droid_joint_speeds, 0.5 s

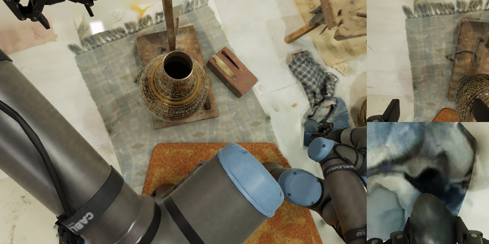R joints -121 -64 -155 -51 92 72, 122 -443 45, 0 0 -100, -97 23 0, 50. L joints -61 -97 -60 -114 91 19, 512 349 481, -1 0 -100, 18 -98 0, 88. Camera 196 208 932, 12 -12 -99, -19 -98 10

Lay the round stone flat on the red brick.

[0.08, 0.34, 0.27, -0.61, 0.00, 0.04, 0.90, 0.00, 0.00, 0.00, 0.00, 0.00, 0.00, 0.00]
